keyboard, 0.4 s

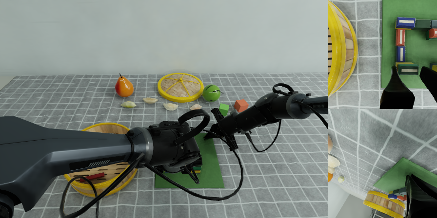R 152 488 380, -60 79 9, 31 34 -89, 0. L 21 464 258, -2 95 30, 100 3 0, 44. Camera 507, 0 68 73, 100 0 0

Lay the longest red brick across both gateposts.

L> d3 r23 s1 k1 e5 j1
